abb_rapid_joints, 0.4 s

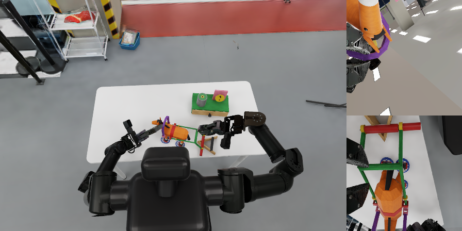R joints -27 -67 35 -95 35 -57 29, 393 -195 155, 16 69 -71, 17 69 71, 30. L joints -11 28 -26 -80 76 27 -70, 401 34 224, 20 -85 48, -61 27 74, 13. Camera -96 -15 1280, 47 -2 -88, -3 -100 0
T_ROB_R: MoveAbsJ [-27.1,-67.2,34.7,-95.2,35.2,-57.2,29.3], vmax, fine, tool0;
T_ROB_R: g_MoveTo 30.2;
T_ROB_L: MoveAbsJ [-11.4,28.0,-26.1,-80.3,75.6,27.3,-69.6], vmax, fine, tool0;
T_ROB_L: g_MoveTo 13.3;

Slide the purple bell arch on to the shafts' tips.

T_ROB_R: g_MoveTo 30.7;
T_ROB_L: MoveAbsJ [-10.3,26.8,-26.8,-81.9,75.0,26.4,-67.8], vmax, fine, tool0;
T_ROB_L: g_MoveTo 0.0;
